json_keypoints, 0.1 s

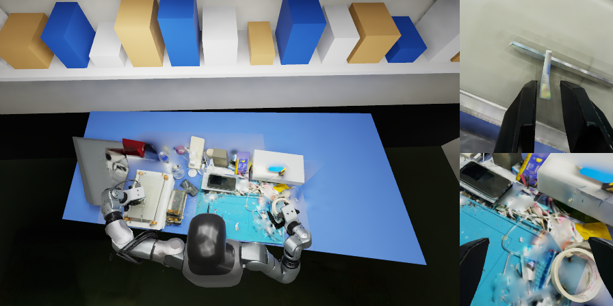R 177 -268 204, 73 37 -57, 41 -91 -5, 82. L 229 360 138, 8 -30 -95, -97 -25 0, 18. Camera 18 -40 1157, 41 -2 -91, -1 -100 2
{"right": {"points": [89.0, -312.2, 272.7, 155.9, -222.0, 206.5, 198.2, -314.5, 201.5]}, "left": {"points": [220.0, 396.5, 251.7, 210.7, 355.6, 137.7, 247.6, 365.3, 137.6]}}

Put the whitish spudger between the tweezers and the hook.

{"right": {"points": [89.0, -312.1, 272.8, 155.9, -222.0, 206.5, 198.2, -314.4, 201.6]}, "left": {"points": [220.3, 395.9, 244.7, 212.5, 354.7, 130.7, 249.2, 364.3, 131.0]}}
